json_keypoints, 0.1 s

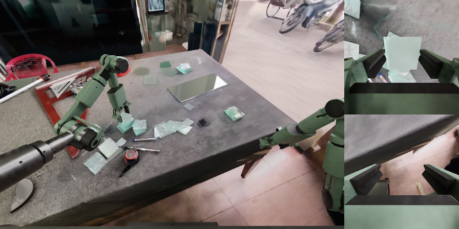R 496 -458 83, 26 0 -97, -2 -100 0, 75. L 713 279 69, 0 1 -100, 94 -34 0, 63. Base. Camera 106 0 679, 71 0 -70, 0 -100 0
{"right": {"points": [465.0, -457.7, 198.6, 497.0, -410.3, 82.9, 495.5, -505.7, 82.7]}, "left": {"points": [713.0, 278.0, 188.9, 752.1, 264.6, 68.8, 673.8, 293.3, 69.0]}, "base": [0.0, 0.0, 0.000]}

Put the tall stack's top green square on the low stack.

{"right": {"points": [465.0, -457.8, 198.7, 497.0, -410.3, 83.0, 495.6, -505.7, 82.8]}, "left": {"points": [708.7, 267.6, 198.5, 746.1, 254.8, 78.4, 671.4, 282.2, 78.6]}}
